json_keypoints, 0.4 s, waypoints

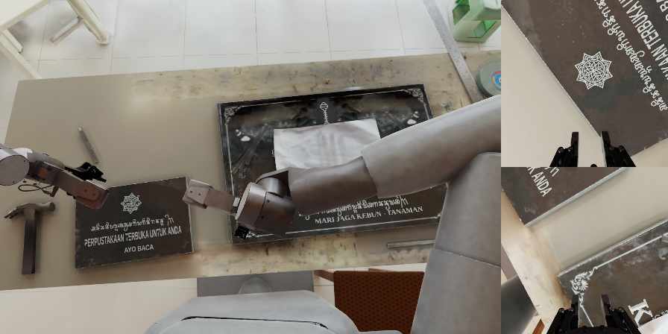R 228 14 98, 2 20 -98, 91 -41 -7, 27. L 346 384 76, -1 -19 -98, -87 48 -8, 28. Camera 156 -17 855, 26 0 -96, -6 -100 -2
{"right": {"points": [226.4, -9.8, 215.9, 207.0, 23.8, 99.9, 250.0, 4.2, 96.7]}, "left": {"points": [347.5, 406.2, 194.0, 325.2, 395.3, 74.2, 366.6, 372.3, 78.0]}}

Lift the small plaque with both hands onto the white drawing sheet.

{"right": {"points": [199.1, 45.9, 204.5, 180.0, 84.2, 89.9, 222.8, 62.1, 85.5]}, "left": {"points": [351.1, 489.8, 181.1, 330.5, 484.4, 60.6, 370.6, 458.3, 64.5]}}
